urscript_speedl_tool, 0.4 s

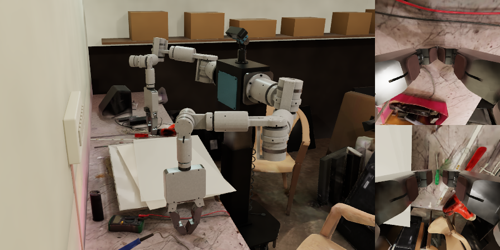R -223 800 2055, 0 100 0, -38 -1 93, 38. L -7 872 1151, 0 100 0, 97 -1 25, 15. Base. Camera 876, 0 34 94, 100 0 0

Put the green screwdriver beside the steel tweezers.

speedl(in_tool([0.000, 0.000, 0.000, 0.00, 0.00, 0.00]), a=5) # right
rq_move(165) # right
speedl(in_tool([0.000, 0.000, 0.000, 0.00, 0.00, 0.00]), a=5) # left
rq_move(217) # left
set_base([0.000, 0.000, 0.000])
